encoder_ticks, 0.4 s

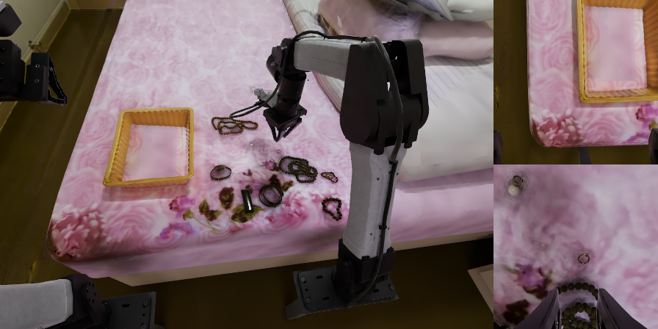R joints 10 122 98 -69 0 -19, 394 -185 70, -4 0 -100, 47 -88 -1, 27. L joints 13 77 97 -84 7 11, 273 288 313, 46 -2 -89, -2 -100 2, 98. Camera -68 14 569, 59 -14 -80, -14 -99 7
2156,3432,3167,1267,2046,1836,27,2191,2920,3154,1092,2128,2176,98

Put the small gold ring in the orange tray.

2147,3424,3077,1361,2046,1834,26,2191,2920,3154,1092,2128,2176,98
